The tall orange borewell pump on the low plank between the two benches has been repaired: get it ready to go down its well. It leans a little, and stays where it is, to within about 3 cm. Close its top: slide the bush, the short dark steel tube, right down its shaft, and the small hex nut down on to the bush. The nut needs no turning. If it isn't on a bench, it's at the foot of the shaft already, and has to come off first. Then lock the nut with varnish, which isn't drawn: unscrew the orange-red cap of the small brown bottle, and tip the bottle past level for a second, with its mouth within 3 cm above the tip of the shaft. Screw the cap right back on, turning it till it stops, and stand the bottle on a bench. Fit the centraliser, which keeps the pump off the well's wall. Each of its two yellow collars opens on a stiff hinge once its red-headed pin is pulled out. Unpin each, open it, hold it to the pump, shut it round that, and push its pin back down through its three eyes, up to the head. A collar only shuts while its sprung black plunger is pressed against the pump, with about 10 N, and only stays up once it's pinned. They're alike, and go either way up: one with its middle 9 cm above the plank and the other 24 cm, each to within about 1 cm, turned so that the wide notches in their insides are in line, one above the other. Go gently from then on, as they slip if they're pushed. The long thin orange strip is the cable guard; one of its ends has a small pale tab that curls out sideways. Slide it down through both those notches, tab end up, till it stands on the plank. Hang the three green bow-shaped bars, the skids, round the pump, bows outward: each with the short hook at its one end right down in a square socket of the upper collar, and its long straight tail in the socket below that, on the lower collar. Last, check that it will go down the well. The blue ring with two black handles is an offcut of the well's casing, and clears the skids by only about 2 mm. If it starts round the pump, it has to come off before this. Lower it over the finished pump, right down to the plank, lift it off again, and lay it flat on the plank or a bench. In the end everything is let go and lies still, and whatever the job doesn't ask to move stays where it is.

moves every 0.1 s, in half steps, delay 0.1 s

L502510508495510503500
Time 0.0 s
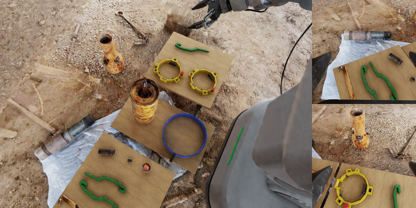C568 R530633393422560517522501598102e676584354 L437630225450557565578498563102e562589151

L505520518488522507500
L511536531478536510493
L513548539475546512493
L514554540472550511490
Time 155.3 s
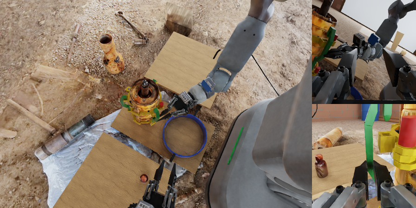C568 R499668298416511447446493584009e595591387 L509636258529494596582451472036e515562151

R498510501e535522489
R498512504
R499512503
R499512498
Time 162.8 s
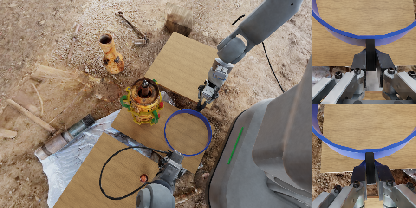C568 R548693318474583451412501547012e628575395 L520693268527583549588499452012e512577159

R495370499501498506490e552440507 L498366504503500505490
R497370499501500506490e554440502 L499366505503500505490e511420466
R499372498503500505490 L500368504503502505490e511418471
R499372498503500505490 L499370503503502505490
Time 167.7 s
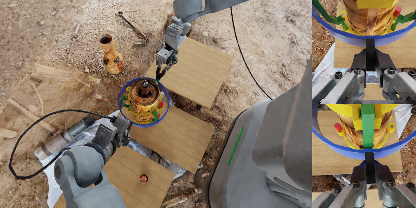C568 R500670344469584455412492547012e609581395 L472671294522581554588508452012e503591179

R500548500 L500548500
R500548500 L500548500
R500548500 L501550502
R501552502 L501554502
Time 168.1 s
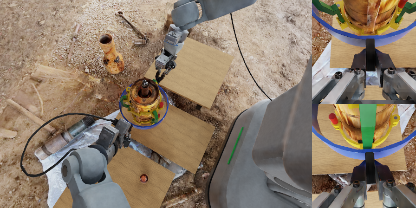C568 R500679344469584455412492547012e607584393 L472680295522581554587508452012e504594182

R501556502 L501558502
R500566500 L500566500
R498574501 L500574500497500499490
R501576502497500495490 L501576502494500497490e509534543
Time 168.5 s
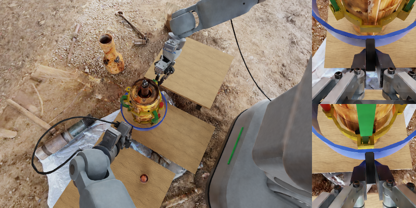C568 R499691345468584455412492547012e604589390 L471691295522581554587508452012e504599187

R501574502494500494490 L501572502492500493490e505534550
R497566502494500494490e470538467 L500564500493498492490
R496562500494500494490e467538466 L497560499494500494490
R497544499495500496490 L497544499495500496490
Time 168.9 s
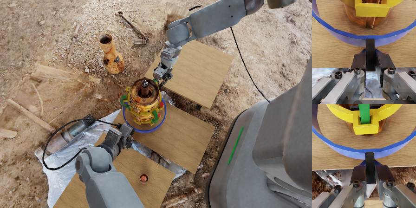C568 R499705346472583452412497547012e598595385 L471705296525583551588503452012e505604195

R498530501496500498490 L500530500
R497514499 L499514498
R499504498 L501506497
hold
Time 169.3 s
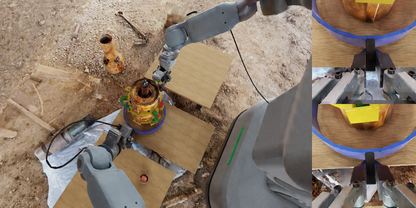C568 R499711346473583451412499547012e594598381 L471710296526583550588501452012e505606200

hold
R499500498 L500504500
L500504500
R499504498 L499506498
R498506497 L501508497
R498506497 L501510497
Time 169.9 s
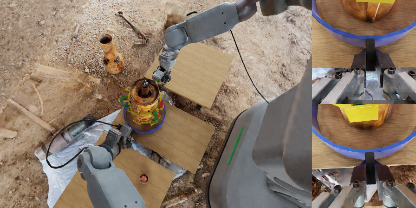C568 R499711346473583451412499547012e594599381 L471711296526583550588501452012e505606200

R499506498 L501508497
R501506497 L502508499
R499506498 L502510499
R499506498 L502510499
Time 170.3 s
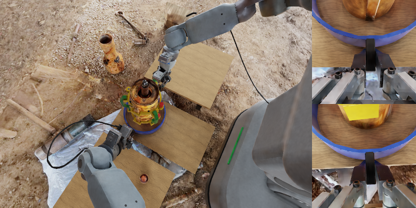C568 R498712346473583451412500547012e594599381 L470712296526583550588501452012e505606201

R500500500 L500500500
hold
hold
hold
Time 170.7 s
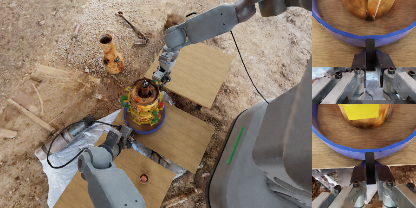C568 R498712346473583450412500547012e594599381 L470712296526583550588501452012e505606201

hold
R500488500 L500490500
R500476500 L500478500
R501452495502498503490 L502456496505500504490
R502432492507498508490 L505438493508500507490
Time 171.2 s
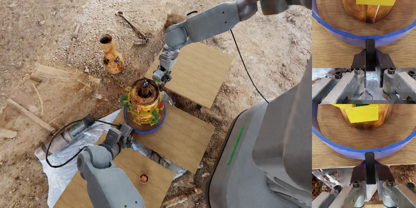C568 R499709346473583451412499547012e596598382 L471709297526583550588501452012e505605198

R504426491507498508490 L505434493508500507490
R504428491504498507490 L506434494507500505490
R503436494 L504440495
R501440495 L501444495
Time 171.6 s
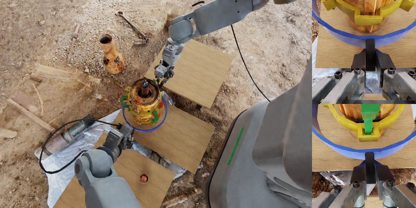C568 R500696345470584454412494547012e603592388 L472696295523581554588507452012e506601188

R501442495 L501446497
R501444495 L500448496
R501444495 L500448496
R501442493 L500446496
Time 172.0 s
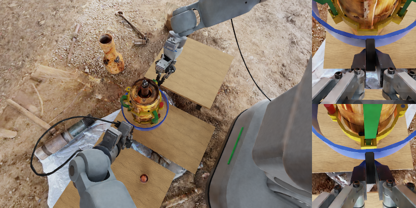C568 R501685345469584454412493547012e606588391 L473685295523581554588507452012e506598184

R500442496e517490506 L500444496
R500442496e517490506 L498446497e504490484
R501444493 L500446496e504492486
R503444494 L501448495
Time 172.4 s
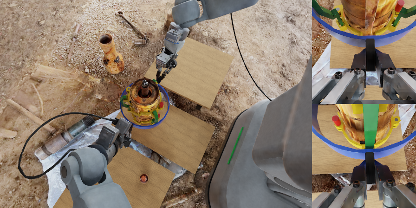C568 R501675344469584454412493547012e609585393 L473675294523581554588507452012e505595180

R501442495 L500448496
R501442495 L500446496
R500442496 L498446497
R500442496 L498446497
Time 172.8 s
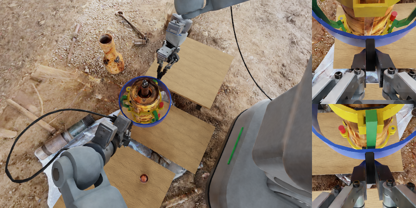C568 R502664343470584454412493547012e611581395 L474664293523581554588507452012e505592177

R501428495 L500432496
R502414492 L499418494
R503388494501500506490 L501390495501500506490
R505372493502500508490 L503370494500500509490
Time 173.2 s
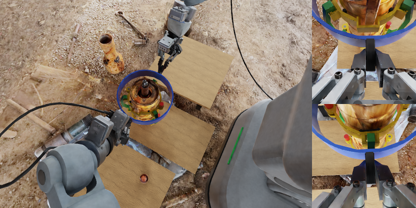C568 R503650342469584454412493547012e614576397 L475650293523581554588507452012e504587174

R520368486502498512490 L520366486502500512490
R534374478503498514490 L535370480503500514490
R561392465501498511490 L559388466501500511490
R575404455501498511490 L574402456500500509490
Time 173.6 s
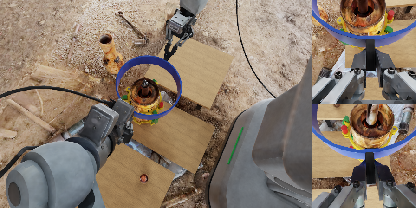C568 R509625339464582455413487547012e623566399 L481623289517582555587514453012e504575165

R595432444501498506490 L593434445499500507490e547384418
R605454438 L603458439e562324412
R610500435500496496490 L608508436496502500490
R607536437499496494490 L605546438494502497490
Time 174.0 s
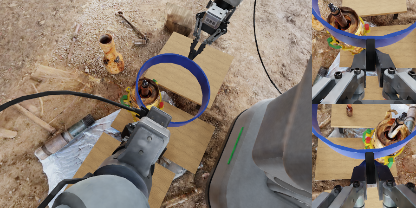C568 R527613329461581456413483547012e639554398 L499611279514581557587517454012e513549151

R594576442494498490490 L589588442490502490490
R580600450493498488490 L575610450490500487490
R555616464493498488490 L550624467493500488490
R540622473493498488490 L536632475493500488490
